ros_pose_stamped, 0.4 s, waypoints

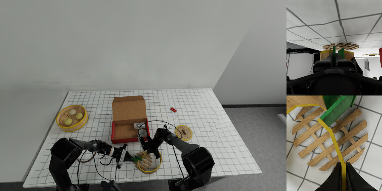R 199 -125 46, -12 32 -94, 93 37 1, 3. L 159 -16 42, -22 -84 -50, 97 -25 0, 5. Camera -94 -61 910, 68 -4 -73, -4 -100 2
right_pose: {position: {x: 0.1989, y: -0.1250, z: 0.0463}, orientation: {x: -0.554, y: -0.814, z: -0.101, w: 0.143}}
right_gripper: {position: 0.0033}
left_pose: {position: {x: 0.1587, y: -0.0157, z: 0.0424}, orientation: {x: 0.686, y: 0.530, z: -0.395, w: 0.303}}
left_gripper: {position: 0.0048}

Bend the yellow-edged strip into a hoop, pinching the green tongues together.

right_pose: {position: {x: 0.1948, y: -0.1265, z: 0.0438}, orientation: {x: -0.533, y: -0.828, z: -0.090, w: 0.148}}
right_gripper: {position: 0.0000}
left_pose: {position: {x: 0.1558, y: -0.0139, z: 0.0409}, orientation: {x: 0.688, y: 0.528, z: -0.394, w: 0.304}}
left_gripper: {position: 0.0000}
